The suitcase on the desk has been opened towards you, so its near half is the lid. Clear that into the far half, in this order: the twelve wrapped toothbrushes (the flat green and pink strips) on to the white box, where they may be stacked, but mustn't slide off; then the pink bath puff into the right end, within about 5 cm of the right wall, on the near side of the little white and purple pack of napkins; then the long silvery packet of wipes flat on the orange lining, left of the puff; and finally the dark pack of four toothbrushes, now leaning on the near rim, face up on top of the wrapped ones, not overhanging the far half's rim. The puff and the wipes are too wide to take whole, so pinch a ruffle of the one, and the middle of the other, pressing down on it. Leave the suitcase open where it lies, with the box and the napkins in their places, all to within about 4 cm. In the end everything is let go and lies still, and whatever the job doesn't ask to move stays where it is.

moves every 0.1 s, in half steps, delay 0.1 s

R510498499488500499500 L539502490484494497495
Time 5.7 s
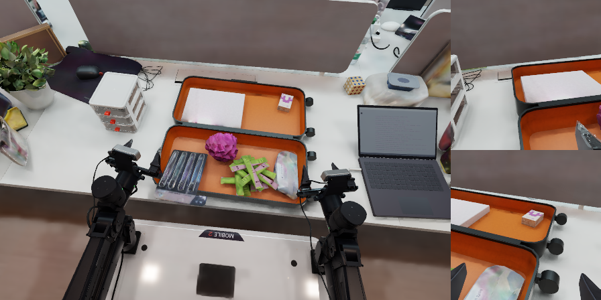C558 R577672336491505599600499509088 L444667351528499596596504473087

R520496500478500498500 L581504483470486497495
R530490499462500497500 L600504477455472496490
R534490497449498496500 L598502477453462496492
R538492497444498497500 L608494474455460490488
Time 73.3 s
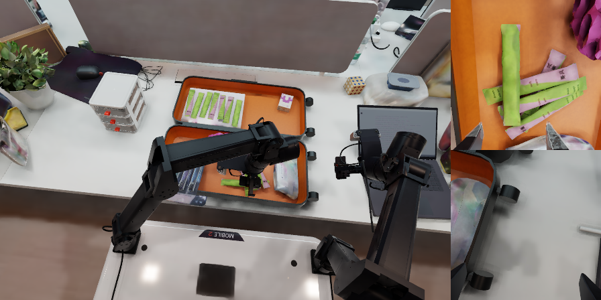C558 R598666335495583555600502506088 L521681335487597520511481598043

L497496494
L499498494
hold
hold
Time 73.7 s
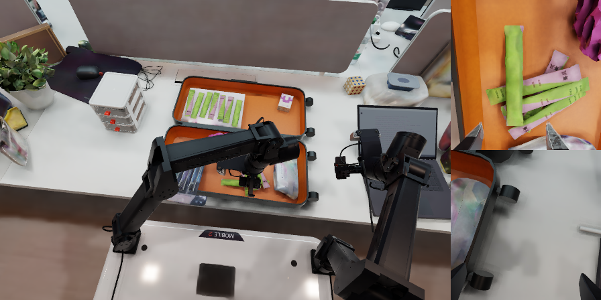C558 R598666335495583555600502506088 L521681334487597519511482598043

hold
hold
L497538508491502507500
L493574517479504514500
L490606521472506521500
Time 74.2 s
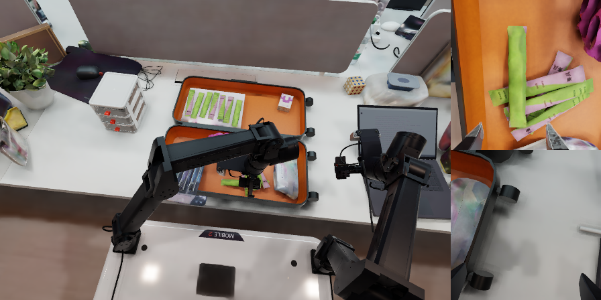C558 R598666335495583555600502506088 L520689335482598512512491599043

L487616517470508523500
L487598509481508514500
L488578503492506505500
L492554505
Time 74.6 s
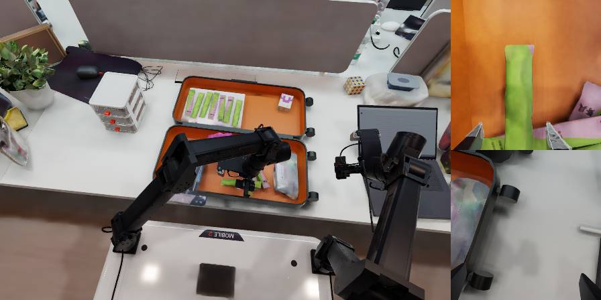C558 R598666335495583555600502506088 L516707336472596501515503599043

L497538506
L501518506502500496460
L503506506502500498460
L502504502500502500470
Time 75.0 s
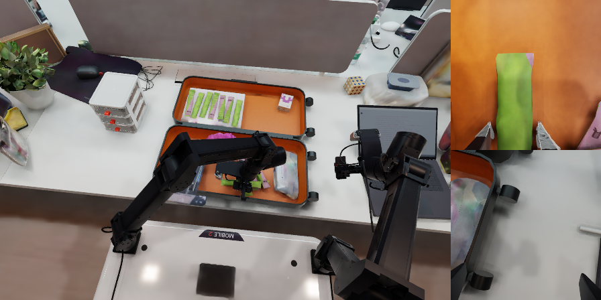C558 R598666335495583555600502506088 L516710338474596503515501599025

L500504500500502500475
L500504500498502500475
L502504500498500500475
L500484500
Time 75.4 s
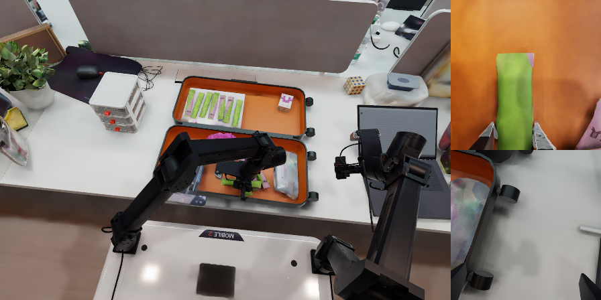C558 R598666335495583555600502506088 L517709337474597502516502599025

L500464500
L496442500
L496428500
L494448499
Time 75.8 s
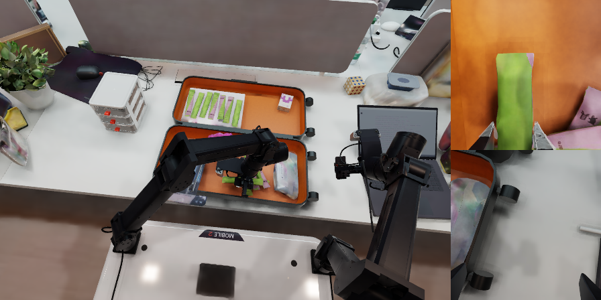C558 R598666335495583555600502506088 L517701338475597502516502599025

L494476497
L496496496
hold
hold
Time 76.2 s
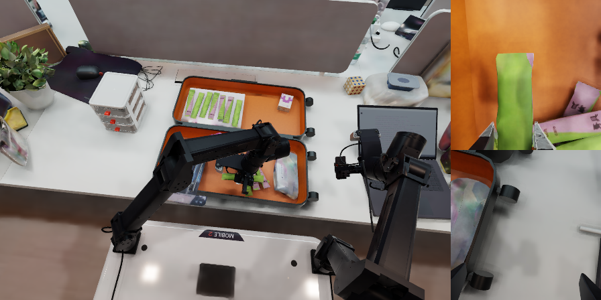C558 R598666335495583555600502506088 L517698337474597502516503599025

hold
L493462515504516498490
L487428529508532495490
L468412569512548495490
L451420601514556499490
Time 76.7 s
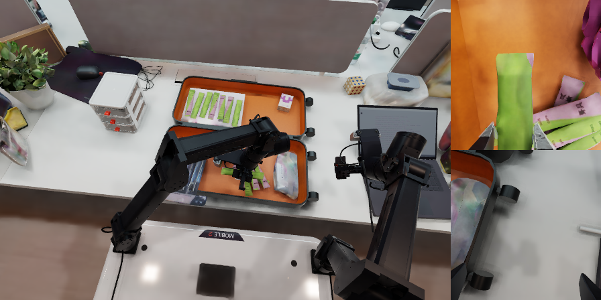C558 R598666335495583555600502506088 L514687344479597510535498594025

L441446622511560507490
L439460628509562511490
L441474628507564511490
L441480632507564511490
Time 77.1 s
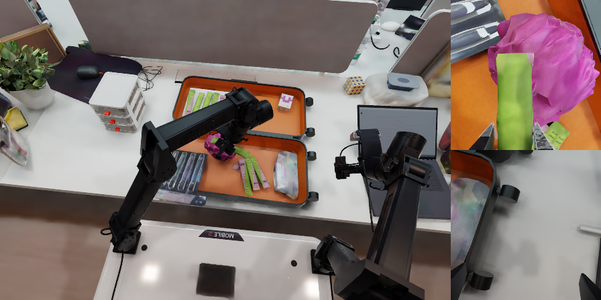C558 R598666335495583555600502506088 L502680367480596520565498576025

L444486635509564509490
L444492635509564507490
L446502635512564505490
L448508635516564503490
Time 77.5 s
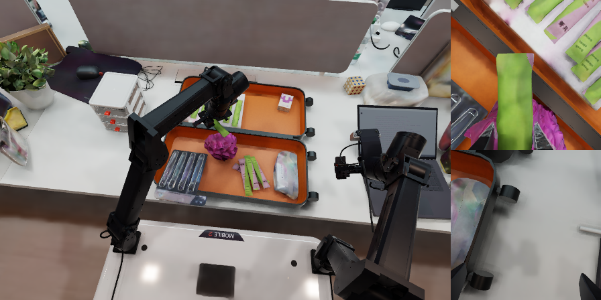C558 R598666335495583555600502506088 L491679389485595529586498551025

L452512635518566502490
L452506637522566502490
L452512637528564504490
L454526635530564503490
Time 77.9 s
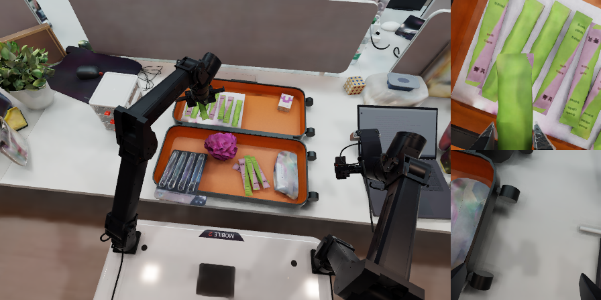C558 R598666335495583555600502506088 L479683415500590544599495510025

L464540616538556503490
L473548599546548502490
L494546563522530504490
L508532539498516504490
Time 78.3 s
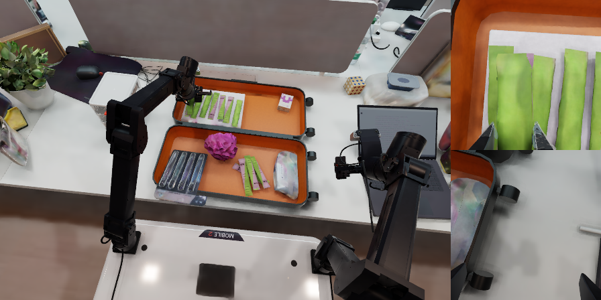C558 R598666335495583555600502506088 L473695427509584554599498487025

L509532515475506510490
L502544498461504513490
L497530492473502508514
L497514488486500505509
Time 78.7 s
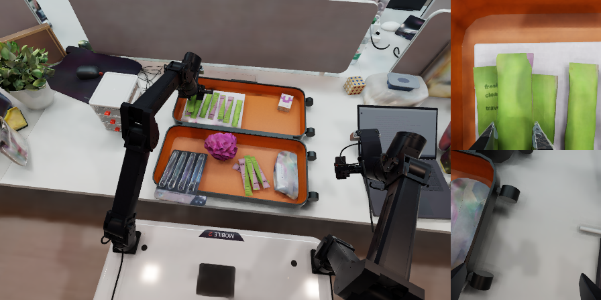C558 R598666335495583555600502506088 L474700429505592538599501484030

L500502498498500500507
L500502504
L501500508
L501500508
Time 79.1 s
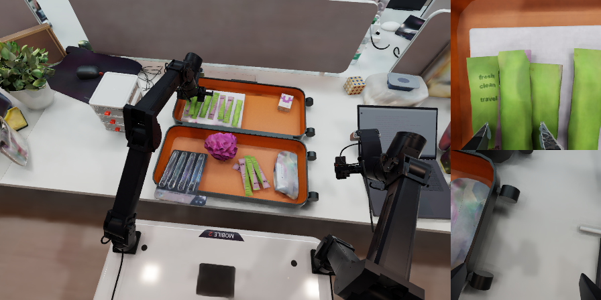C558 R598666335495583555600502506088 L474700428505593537599502484034

L501500506
L501500506
hold
hold
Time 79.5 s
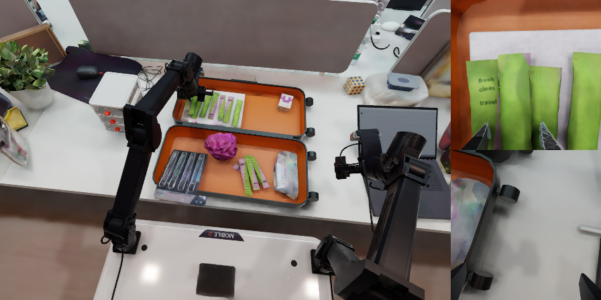C558 R598666335495583555600502506088 L474700429505592538599501484034

hold
L497466492
L497430484
L516420448500496500500
L535432417500494500500
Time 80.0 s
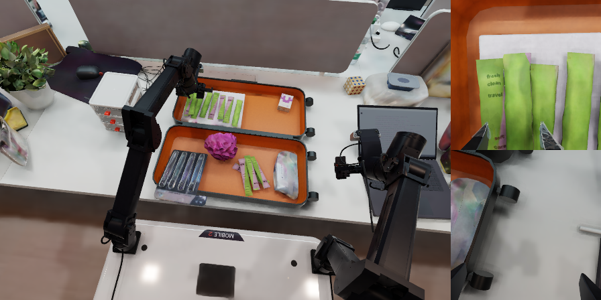C558 R598666335495583555600502506088 L474692426505592538599501485034

L559452394502492500500
L567460394506490499500
L565470392508486499500
L563476392508484499500
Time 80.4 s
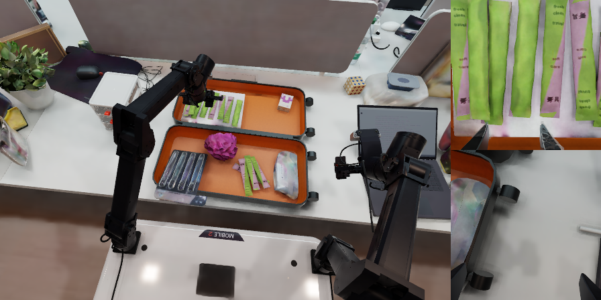C558 R598666335495583555600502506088 L487685401502593538599502489034

L563478390506484499504
L563480390506484499500
L560482388506484499500
L558484386504484500500
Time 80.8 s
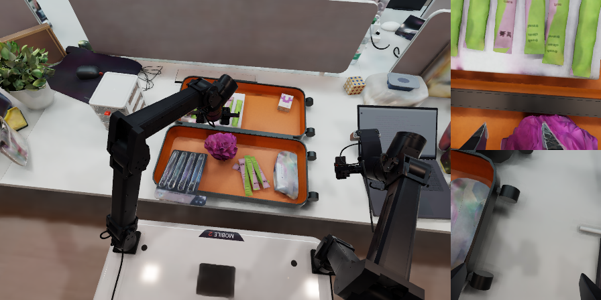C558 R598666335495583555600502506088 L499683382500592540600502495037

L556488385504484500500
L554490385504482502500
L554492385504482502505
L554492387504482502505
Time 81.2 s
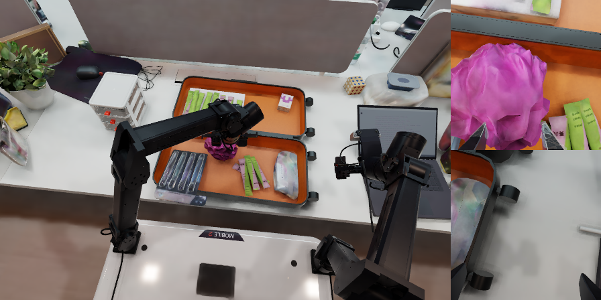C558 R598666335495583555600502506088 L512681359498591542600501502039

L556498387504484502500
L554502387504484504500
L545508402504484504500
L535514419504486504500
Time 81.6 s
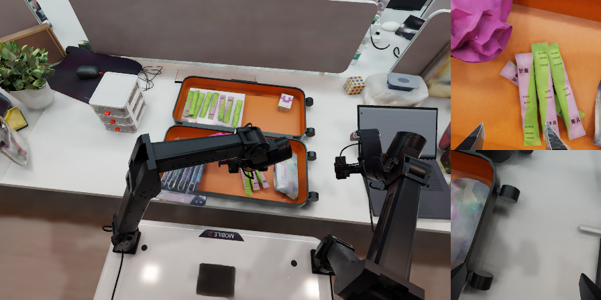C558 R598666335495583555600502506088 L525682335495590542600501510041

L512508459504490504500
L499500488504494504500
L492494505504496504500
L491496507
